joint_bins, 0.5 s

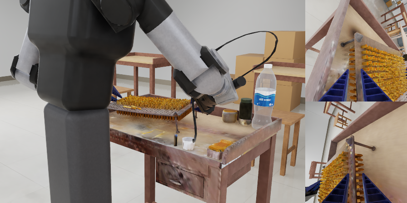R joints -43 -26 34 -60 -105 38 -102, 518 12 81, 47 78 -41, 19 -54 -82, 26. L joints 5 17 33 -98 71 62 94, 388 365 70, 80 -30 -52, 23 -65 73, 25. Camera -531 -852 419, 66 71 -23, 73 -68 0

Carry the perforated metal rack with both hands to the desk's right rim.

126 133 130 131 130 125 128 67 131 135 113 128 130 113 121 64
